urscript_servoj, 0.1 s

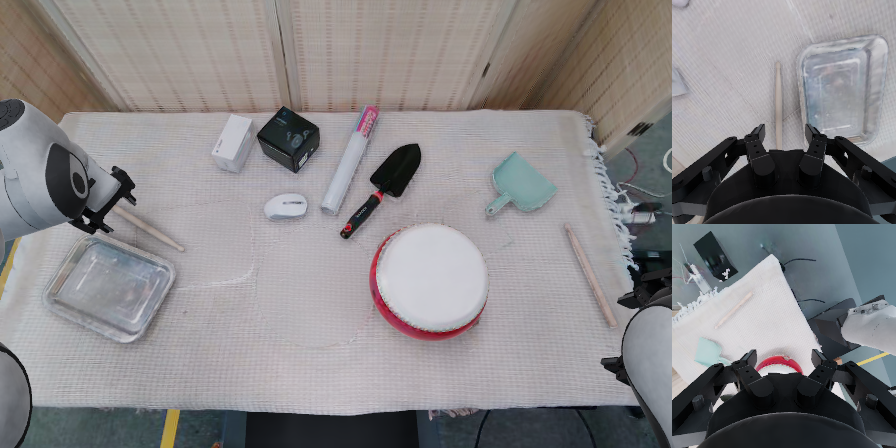R joints -18 -41 -10 -153 -8 113 51, 292 -413 309, 0 -1 -100, -88 48 -1, 85. L joints 6 24 12 -116 -5 139 96, 574 428 109, 0 2 -100, -86 51 2, 62. Camera 231 -34 869, 38 1 -93, -1 -100 -1
servoj([-0.3078, -0.7114, -0.1780, -2.6671, -0.1333, 1.9673, 0.8969]) # right
rq_move(0) # right
servoj([0.1016, 0.4102, 0.2008, -2.0310, -0.0890, 2.4309, 1.6795]) # left
rq_move(69) # left

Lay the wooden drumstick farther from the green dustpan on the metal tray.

servoj([-0.3082, -0.7148, -0.1769, -2.6729, -0.1339, 1.9620, 0.8976]) # right
servoj([0.1302, 0.4760, 0.1756, -1.9832, -0.1221, 2.4482, 1.7333]) # left
